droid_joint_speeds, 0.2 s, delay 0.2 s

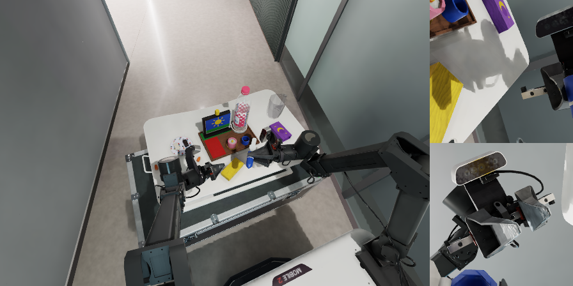R joints 17 116 53 66 -58 90, 398 -22 152, 25 97 2, 1 1 -100, 22. L joints -9 112 66 5 62 -23, 420 84 111, 21 -93 -30, -40 -36 84, 33. Camera 142 209 709, 52 -20 -83, -37 -93 0

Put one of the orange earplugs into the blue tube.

[0.00, 0.00, 0.00, 0.00, 0.00, 0.00, 1.00, 0.05, 0.01, -0.04, 0.06, -0.41, 0.57, 0.62]
